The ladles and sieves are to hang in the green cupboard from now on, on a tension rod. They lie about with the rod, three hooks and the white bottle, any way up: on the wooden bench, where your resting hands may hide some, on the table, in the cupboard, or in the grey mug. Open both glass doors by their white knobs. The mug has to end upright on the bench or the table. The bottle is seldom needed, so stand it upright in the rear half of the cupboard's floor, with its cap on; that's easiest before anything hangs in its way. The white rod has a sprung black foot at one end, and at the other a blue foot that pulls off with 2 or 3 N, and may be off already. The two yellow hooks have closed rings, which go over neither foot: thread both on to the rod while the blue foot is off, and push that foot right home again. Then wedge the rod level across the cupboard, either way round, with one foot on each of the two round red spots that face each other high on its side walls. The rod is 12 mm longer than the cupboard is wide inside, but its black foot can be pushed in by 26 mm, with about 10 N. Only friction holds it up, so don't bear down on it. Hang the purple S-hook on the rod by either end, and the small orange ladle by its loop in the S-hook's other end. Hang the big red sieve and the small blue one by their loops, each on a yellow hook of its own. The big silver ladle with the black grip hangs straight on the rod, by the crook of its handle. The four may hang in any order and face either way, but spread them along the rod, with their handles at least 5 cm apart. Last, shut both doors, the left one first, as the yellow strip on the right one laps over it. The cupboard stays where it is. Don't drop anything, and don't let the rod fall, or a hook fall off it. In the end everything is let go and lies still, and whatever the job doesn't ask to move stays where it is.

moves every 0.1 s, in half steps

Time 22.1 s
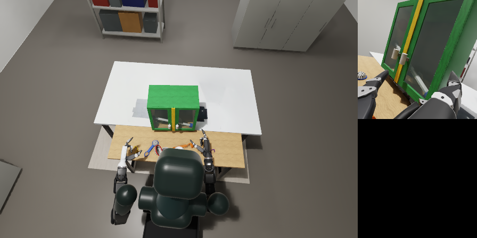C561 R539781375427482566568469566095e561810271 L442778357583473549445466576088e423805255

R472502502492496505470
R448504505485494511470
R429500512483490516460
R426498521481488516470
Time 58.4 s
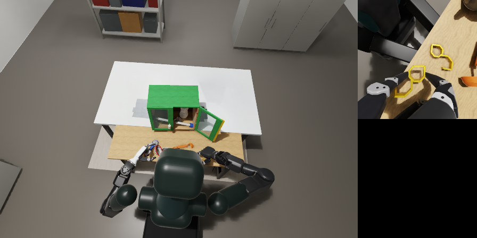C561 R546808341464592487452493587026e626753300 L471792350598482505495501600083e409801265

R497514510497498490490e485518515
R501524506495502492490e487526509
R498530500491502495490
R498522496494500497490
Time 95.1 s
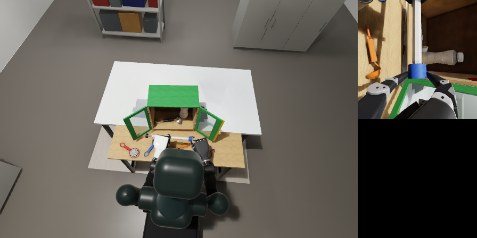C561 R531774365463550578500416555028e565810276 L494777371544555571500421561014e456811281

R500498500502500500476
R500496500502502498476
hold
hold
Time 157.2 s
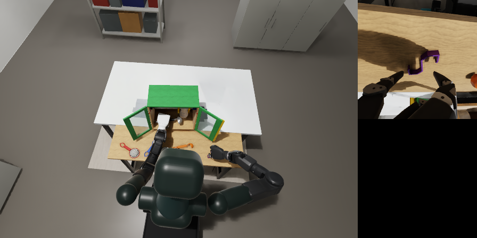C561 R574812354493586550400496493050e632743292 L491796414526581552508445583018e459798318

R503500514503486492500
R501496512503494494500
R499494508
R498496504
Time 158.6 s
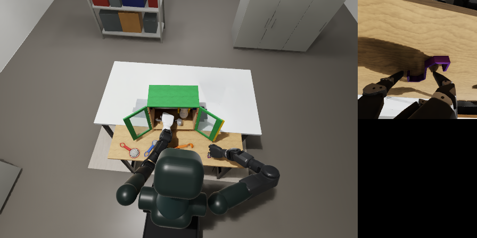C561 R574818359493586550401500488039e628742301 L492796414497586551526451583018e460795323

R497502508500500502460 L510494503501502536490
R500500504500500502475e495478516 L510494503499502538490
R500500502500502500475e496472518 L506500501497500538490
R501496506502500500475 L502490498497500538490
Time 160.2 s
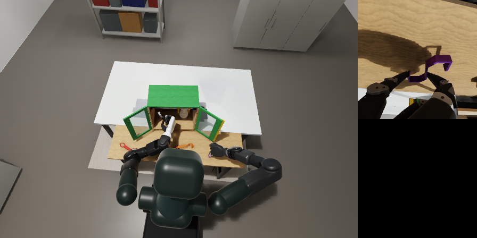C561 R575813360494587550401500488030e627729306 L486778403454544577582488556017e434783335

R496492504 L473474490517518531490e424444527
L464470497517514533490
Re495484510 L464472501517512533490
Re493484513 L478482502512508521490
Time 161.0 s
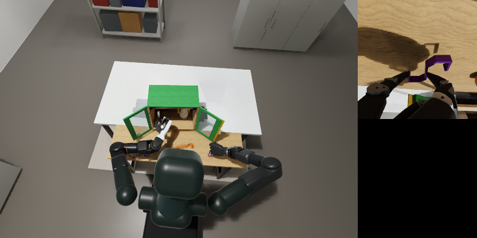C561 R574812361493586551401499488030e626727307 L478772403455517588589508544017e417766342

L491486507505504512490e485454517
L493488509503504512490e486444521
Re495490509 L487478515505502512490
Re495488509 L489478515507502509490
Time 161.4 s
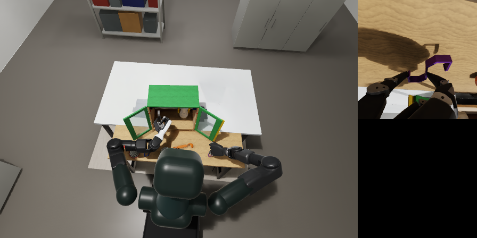C561 R574812360493586550401499488030e626726308 L477770404457511589590514542017e415759344

R498496502 L495488509503502506490
R498496502 L498498504e499478508
L500496504e501482508
L498494504
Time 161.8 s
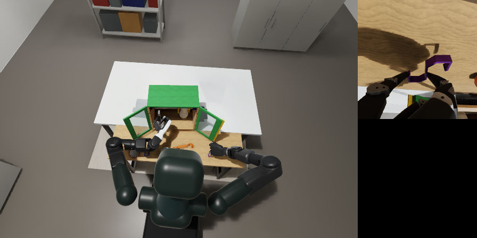C561 R574812360493586551401499488030e626726308 L477769404458510590590516540017e414756345

L496494504
L496496502
L496498502
hold
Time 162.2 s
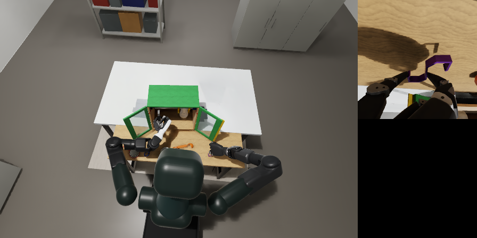C561 R574812360493586551401499488030e626726308 L476769404457510590590516541017e414756345

hold
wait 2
L502496504502498496490
L505492508501498492490
L507488513501498492490
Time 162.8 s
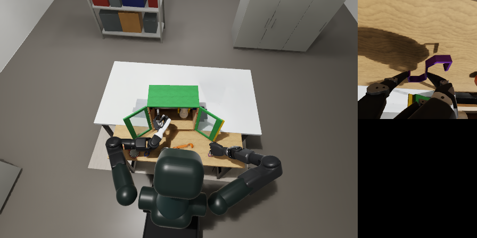C561 R574812360493586551401499488030e626726308 L476768406456511589589513543017e414756345

L510488517503500492490e509482511
L508494519501500494490e509478511
L506496522
L506500524
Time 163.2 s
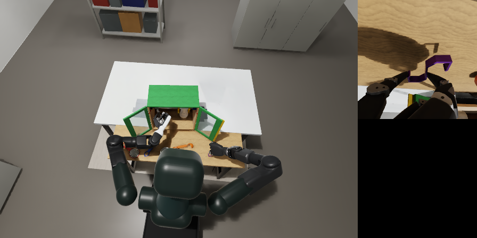C561 R574812360493586551401499488030e626726308 L476766409455511589589509544017e415753347

L506502522
L506508518
L505512516
L505512510
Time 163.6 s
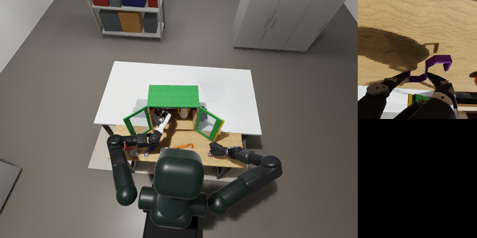C561 R574812360493586551401499488030e626726308 L476767414455512588589509544017e416753347

L505512506e504494504
L507514505e504496504
L507510505
L506512503
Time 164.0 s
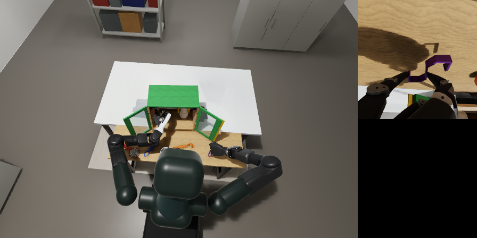C561 R574812360493586551401499488030e626726308 L476769415455512588589509544017e417753348

L506516501
L506514499
L506510497
L506508497
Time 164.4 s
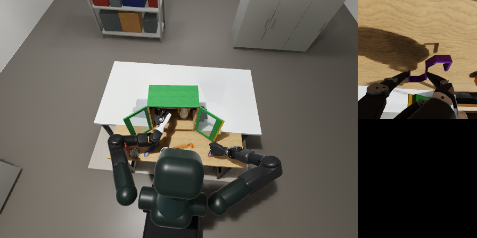C561 R574812360493586551401499488030e626726308 L476770415455511589589509544017e417753348

L506506497
L506506497
L506506497
L504504498
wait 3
R478492506499502508490 L502504500
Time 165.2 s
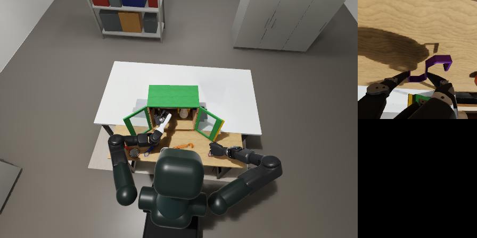C561 R574812360493586550401498489030e626726309 L477770415456511589590509543017e418753348

R457482512498504518490 L500510500
R441476515500504526490 L500508500500500500532
R433472518500506528490 L498504500500498500532
R449484509498504522490 L498502500500498500518
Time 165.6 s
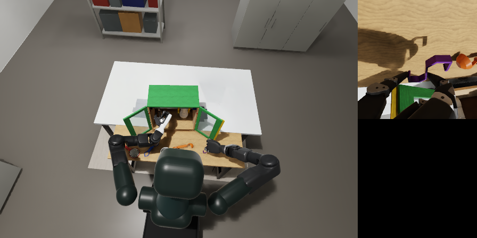C561 R563806364480584551402481493030e624727311 L477771415456511589590509543037e418754348

R447484509498502524490 L498502500500500500505
R441480511497504528490
R449482511498504524490
R449484513496504524490 L503500490
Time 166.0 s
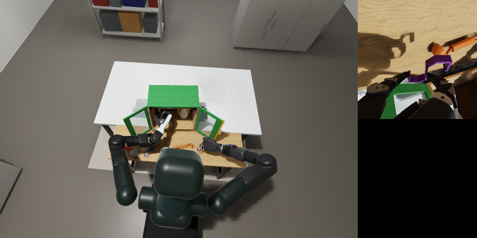C561 R552801366466580550407463496030e623731313 L477771415456511589590509543039e418754348

R441480513495504529490 L508498481
R449486513498502522490 L508498481
R449486511498504524490e489540509 L517496466
R441480515497506530490e487548509 L524492450498500498500
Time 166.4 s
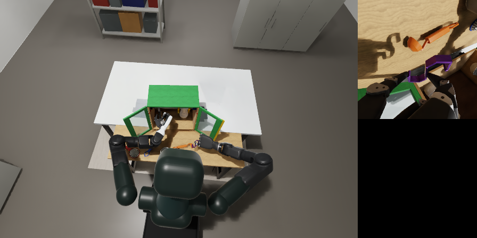C561 R542796370454573551415447499030e621736315 L479770410455511589589508545039e418755348

R455488508496504524490 L526494456
R452494506494502525490 L505480465499506484500
R443484515495504533490 L481466468500506472500
R455488512498504522490 L476472478500504478500
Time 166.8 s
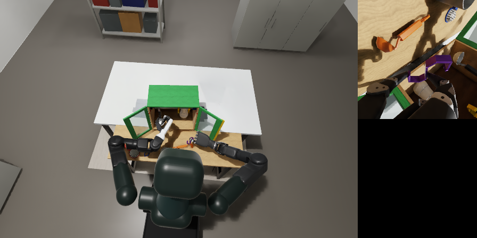C561 R532792372442564551427431502030e617743318 L480766402461516591592498540039e416756346

R453490508496504524490 L476474476500504478505
R443480515495506535490 L479470464501508470505e457526466
R459490508496502522490 L486480473500506478500e469530471
R456496504494502523490e478558500 L487492471496508478500
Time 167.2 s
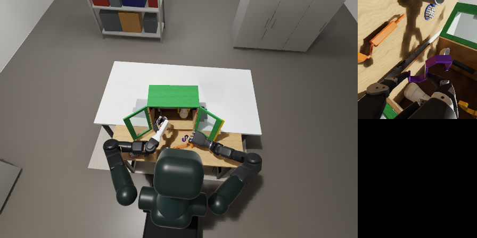C561 R523788375433553552441420506030e613751320 L477761397468522592592482536041e410759342

R449484515495506533490e470572499 L492486459497512470500
R441486511493506539490 L498484450497514466505
R436490508492504541490 L504492449497514466505e480546460
R439488509492506541490 L512500453495516466505e488560457
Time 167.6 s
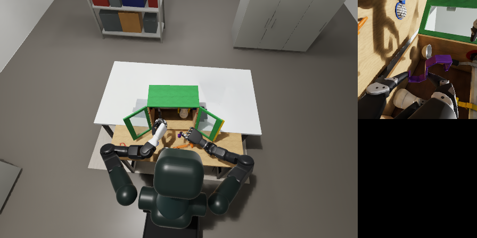C561 R513783379424536554464407510030e606763321 L478757388483529594588462528044e406764336

R441484511494508541490 L516510452493516464500
R442488505493506539490e437586488 L522514454493516464500
R444490505493506537490e432586482 L524514458491516465500
R454498498493506533490 L527516461491514465505e517576446
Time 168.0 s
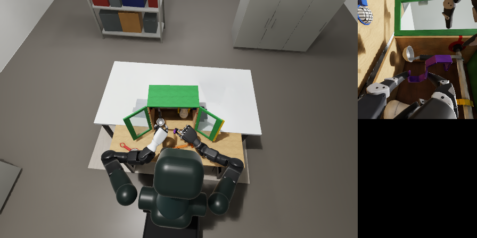C561 R504778382420516558490401513030e595776320 L482758380502534594579442520046e406775329

R459502496495504529490 L527514465493514464505e525584438
R478502498495502516490 L525522468491512463505
R490504499496500504490 L524522474491510463500
Re495516486 L524520480491510465500e537568439
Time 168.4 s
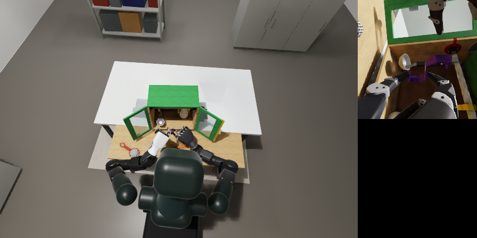C561 R500778381419510558499401515030e589782319 L488760374520535592563424515049e411788319

Re495518484 L522518482493508464500e544570430
R500506498 L517522486490504461500
R498510496 L517522490490504461500
L518518494495504462500e560556426
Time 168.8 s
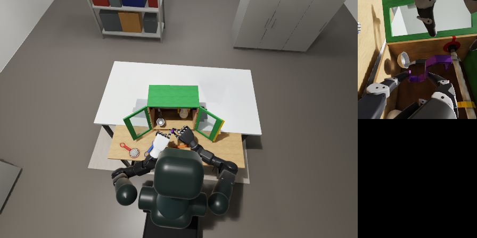C561 R500777382420509559500401515030e589783317 L492762372533530589542410515049e419799307

L516518495495502462500e575560415
L512524497492498461500
Re495514488 L510524499493498463500
Re495514486 L506516499494498476500e561526442
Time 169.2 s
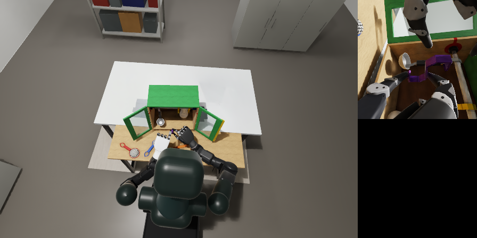C561 R500778381419510558499401515030e589784316 L495765371541523588520403516049e433807294

L504512500496498476500e561522446
L508512499499498468500
L506514501498498478500
L506512501496498482500e555508461
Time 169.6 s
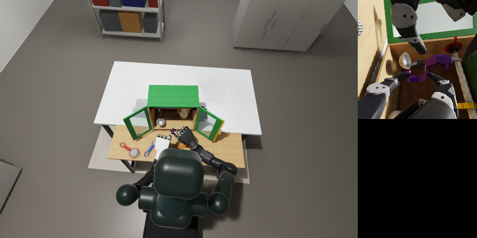C561 R500778381419510558499401516030e588785316 L496766371543517589504401517049e442810286

L506506499500496478500e566508456
L504508500497496484500
Re495508492 L502508500495500494500
Re497508492
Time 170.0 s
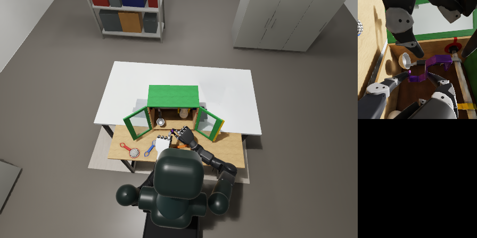C561 R500778381419510558499401515030e588786315 L497768371543514589495402518049e449811282

hold
hold
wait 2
L501502508504492504500
L503506514507486505500
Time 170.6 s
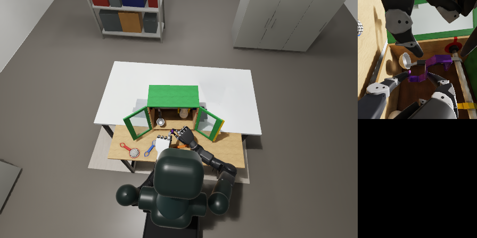C561 R500778381419510558499401516030e588786315 L496768372541514590497401516049e450811281

L505506512504490504500e547498484
L505502510e550498479
L503502512502494498500
L503504514502492500500
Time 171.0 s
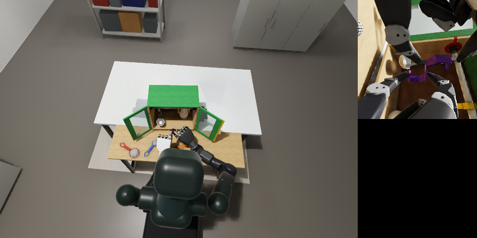C561 R500778381419510558499401516030e588786315 L497769374537512592497401514049e458811279

L505502512
L503498512e539494492
L503496514e543494492
L503500510500498498460
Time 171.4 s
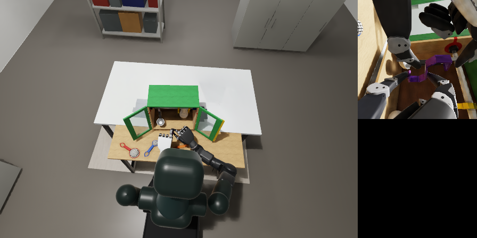C561 R500778381419510558499401516030e588786315 L498769376536511593497401513049e463810279

L502500504500498500460
L502498500500500500474
L502498500500500500475
L502498500500500500475
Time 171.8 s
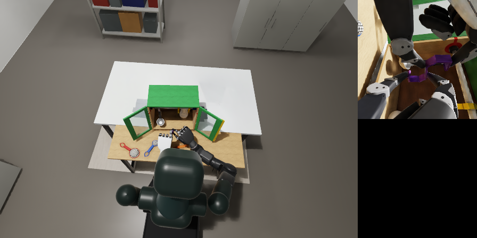C561 R500778381419510558499401516030e588786315 L498769377535512593497401513031e464810279

L502500500500500502475
hold
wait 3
R500500500500500500529
R500500500500500500529
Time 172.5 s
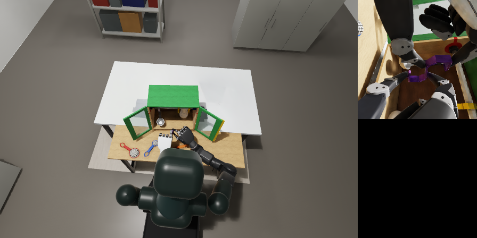C561 R500778381419510558499401516038e588786315 L498769377535512593498401513031e464810279

R500500500500500500518
R500500500500500500505
hold
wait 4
R511498493
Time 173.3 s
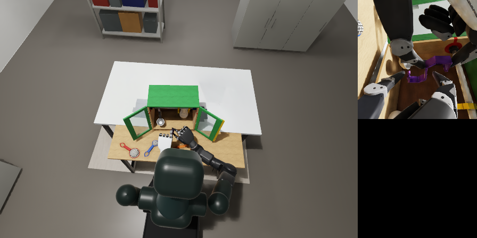C561 R500778381419510558499401516047e589786314 L498769377535512593498401513030e464810279

R521496486
R540496472
R555498465
R565510460493508493493 L491484517498500504490e505498516
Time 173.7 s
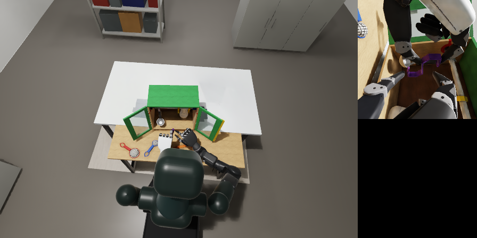C561 R506776376419510558499401516047e595786309 L498770377535513593499401515030e464810280

R569522458489516487493e560508424 L483470534497500508490e497498538
R555528459487518485494e543518422 L476454548501496506490
R541536464482520483500 L481448558502494504490
R528532471485516487500 L487456551
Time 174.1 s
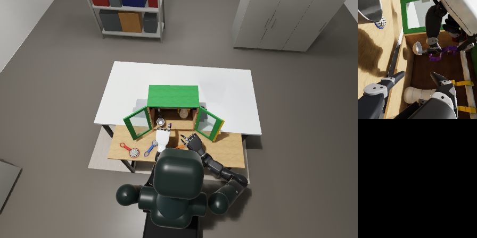C561 R515780370428523565492403524043e602787299 L494765385532517593501402518030e464809287

R522526474487516487500e503524446 L493456553504496502490
R522530478485520485500e493532440 L491458561504494502490
R518526478485518491500 L495460555504494500490
R510532475483516489492 L496460551504494500490
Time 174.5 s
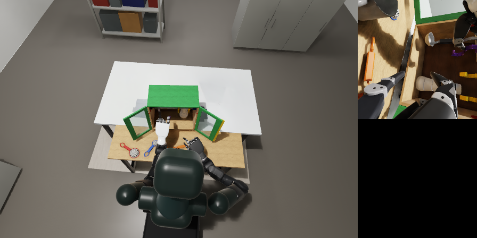C561 R520786366441537572485408535040e602792289 L492758396528516595502401517030e465806299

R512538477480520484492e469538447 L498462550504492498490
R508542475476522484494e448554434 L499472532502494498490
R504550474473524490500 L501484512
R496552476473522490500 L502492502
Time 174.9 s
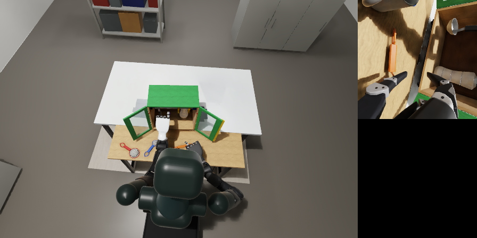C561 R523795363460556572478417552032e595799281 L492754402526516595501401516030e466803305

R495550484473520488500
R491526491484512497500
R490520497488510499500e442528475
R496526502488512495500e438528475
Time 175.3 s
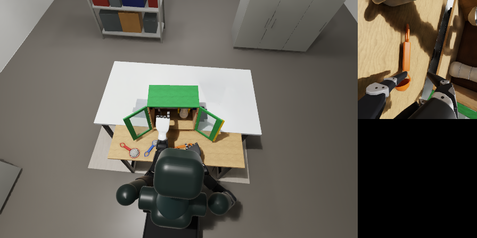C561 R523801362470565569479425562032e586804277 L492754402525516595501401516030e467803305

R490530497484510497500
R490526497488506497500
R492518503492504497500e450516482
R494516505494504499500e444518477
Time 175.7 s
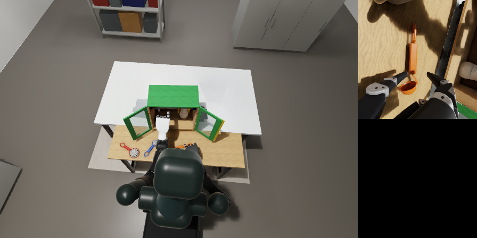C561 R523806363476572565479431569032e577807275 L492754402525516595501401516030e467803305

R492516501492506501500
R492518499492506499500
R494514505494504499500e453510486
R494514505494504499500e446510483
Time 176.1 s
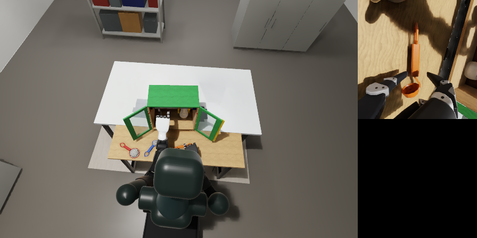C561 R522808363480575563480434572032e570809273 L492754402525516595501401516030e467803305

R494510499494504503500
R492506497
hold
hold
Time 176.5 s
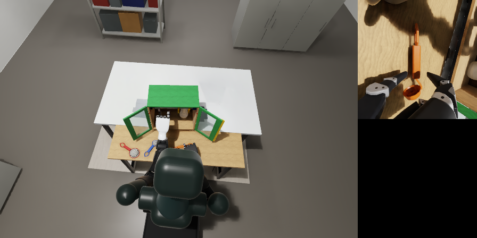C561 R521809363480576562482435573032e566810272 L492754402525516595501401516030e467803306

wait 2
R499512506494502499500 L499496506
R497520512490502499500 L497492510
R494520519494502501500 L497488516
R492518523498502500500e464502505 L500486520
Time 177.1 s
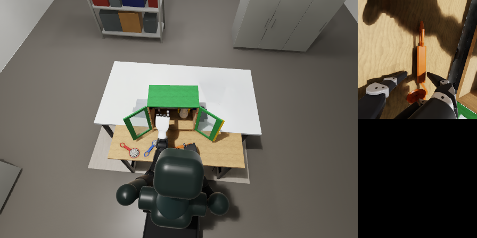C561 R521814365482579558482439577032e564810273 L492752404525516596500401516030e467802308

R492516519e464504499 L500486520
R491510515 L500484520
R493506507500500502471 L500488522
R498500504500500500471 L500490522
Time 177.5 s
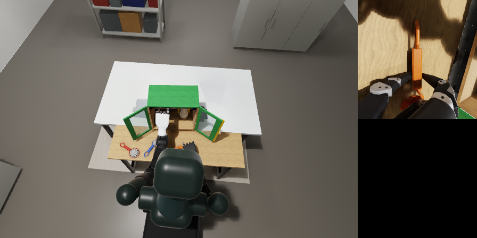C561 R520816368481579558483439577013e560810273 L491750408524516596500401516030e467800312

R500498502500500500491 L500492522
R500498500500500500491e488500495 L500496522
R500500500500500500491e488502495 L501500516
L501504510
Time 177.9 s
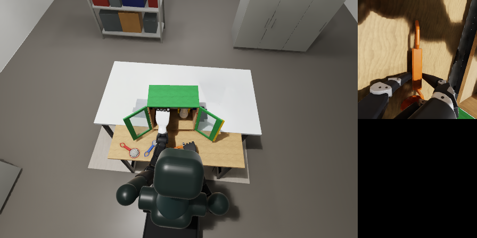C561 R520816368481579558483439578013e559810273 L492750411525516596501401517030e467799315

L500502504
L498500502
R500488500
R500480500
